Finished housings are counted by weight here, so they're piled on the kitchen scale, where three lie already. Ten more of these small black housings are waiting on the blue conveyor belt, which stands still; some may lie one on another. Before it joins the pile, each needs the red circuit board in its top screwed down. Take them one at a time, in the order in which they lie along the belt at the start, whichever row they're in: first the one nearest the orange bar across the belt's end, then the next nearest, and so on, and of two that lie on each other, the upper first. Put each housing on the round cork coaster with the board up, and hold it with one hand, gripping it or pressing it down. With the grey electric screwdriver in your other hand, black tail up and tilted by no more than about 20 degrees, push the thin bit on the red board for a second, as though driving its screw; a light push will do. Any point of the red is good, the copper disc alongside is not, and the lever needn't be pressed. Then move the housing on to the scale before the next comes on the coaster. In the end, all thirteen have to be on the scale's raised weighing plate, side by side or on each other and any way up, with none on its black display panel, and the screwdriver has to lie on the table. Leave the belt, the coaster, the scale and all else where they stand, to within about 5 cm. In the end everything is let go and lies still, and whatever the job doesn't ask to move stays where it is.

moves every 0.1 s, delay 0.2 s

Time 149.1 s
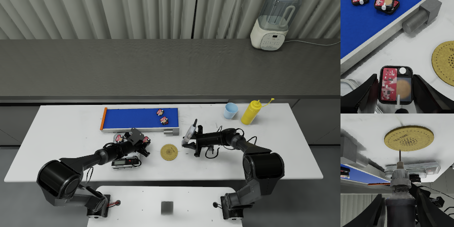C556 R517704346417553515482500402033 L467711354541569560577510437036

R499496501 L463484518503482495490
L475487514502487495490
L483499511499490496490
L488508509496491496490
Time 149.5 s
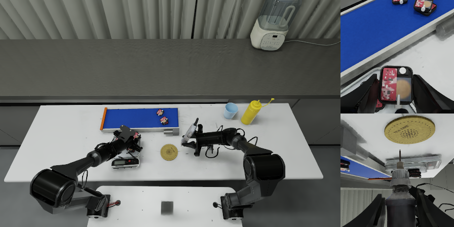C556 R516702347416552515482500402033 L455708358531567567586511450036

L490513508495493497490
L493510507496494497490
L493506508498494497490
L492504509499494497490
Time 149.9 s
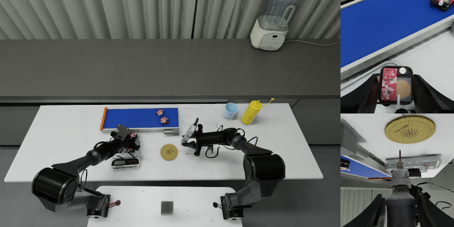C556 R516702347416552515483501402033 L452712358527570566589508455036

L491504509499494497490
L492503509499495497490
L495500508500496497490
L498498507501497497490
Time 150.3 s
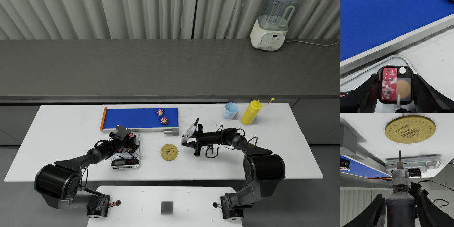C556 R516702347416551515483501402033 L449714359524572565591507458036

L500496507501498497490
L501496507501498497490
L501496507501498496490
L500496508502498497490
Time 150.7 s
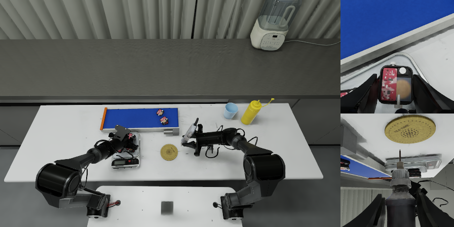C556 R516702347416551515483501402033 L449715359524573564591507459036

L501495507502498497490
L502495506
L502498505500499499490
L501503503
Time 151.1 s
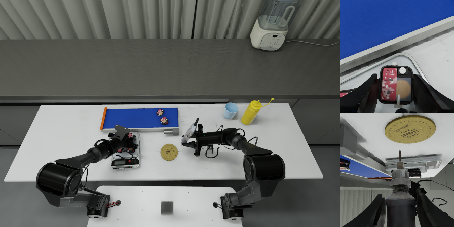C556 R516702347416551515483501402033 L449714360524572565592505461036

L501505501
L500506500498500500490
L501505499
L501503499499501500514
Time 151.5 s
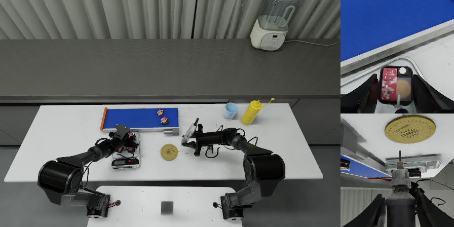C556 R516702347416551515483501402033 L449716361523573564592505461036

L501500500500501500508
hold
hold
hold
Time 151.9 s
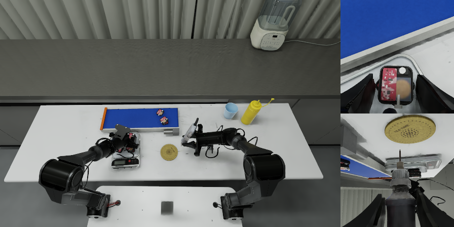C556 R516702347416551515483501402033 L449716361524574563592504460044

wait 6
L500491500503500500500
L500482500506500499500
L507476509508500497506
L514475517507500496506
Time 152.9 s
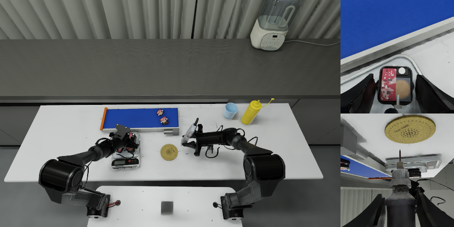C556 R516702347416551515483501402033 L449715361524572565592505460044

L522479526505500496500
L527484530504500496500
L526492529501500499500
L526496529499501502500
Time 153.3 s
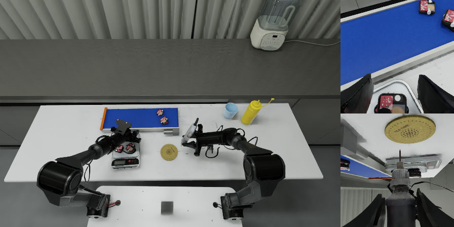C556 R516702347416551515483501402033 L455707369528565570592503461049

L526496529498502506500
L527495529497502509500
L527494528497502508500
L527493528499502506500
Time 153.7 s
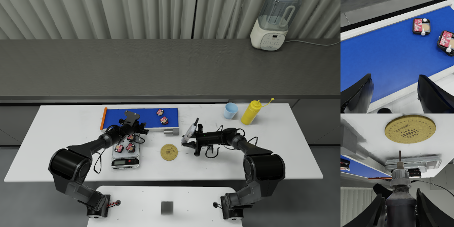C556 R516702347416551515483501402033 L464706380526568569591506459049

L526492528500501503500
L527491529500501501500
L527489529500501499500
L526489526500502498500
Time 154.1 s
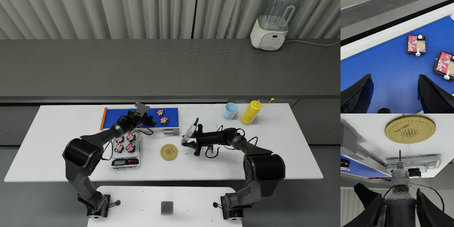C556 R516702347416551515483501402033 L472706390523570567591509459049

L519489516
L518489513501503498500
L517488512501503499500
L517486513502503498500
